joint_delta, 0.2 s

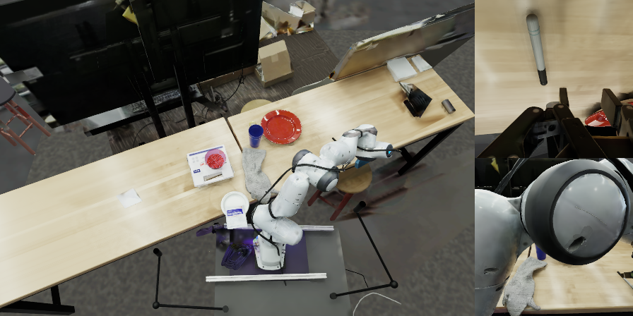R joints -32 30 -25 -98 59 108 -111, 517 -427 78, 52 41 -74, -50 86 13, 40. Camera -407 197 1686, 46 -1 -89, 0 -100 1

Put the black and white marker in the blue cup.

R415571529579572458387499
